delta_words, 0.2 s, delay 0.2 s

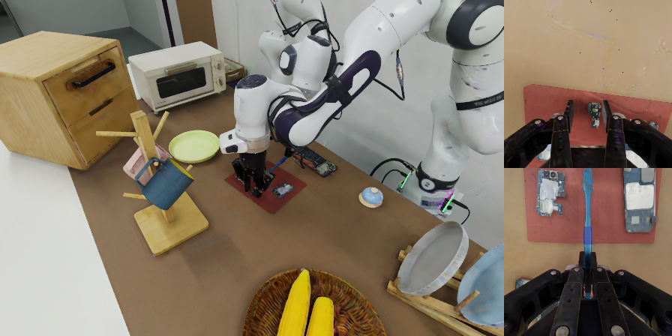R 120 575 720, -19 96 -22, -73 1 69, 9. L 3 615 587, 1 100 -4, -80 3 60, 40. Camera 638, 0 67 75, 100 0 0

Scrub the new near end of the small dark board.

R left 22 down 9 near 23 tipaway 1 tipleft 1 close 9 L left 11 away 2 tipaway 2 cw 1 tipleft 1 close 1
